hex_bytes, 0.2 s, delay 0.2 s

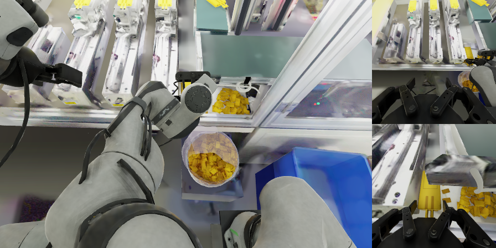R 33 630 470, -1 80 60, 100 -1 3, 77. L -296 338 295, -2 89 46, 100 3 -1, 88. Camera 719, 2 88 48, 100 -2 0

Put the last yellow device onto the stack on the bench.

80C8035FB7FF7FD7ED003800800800800800800000
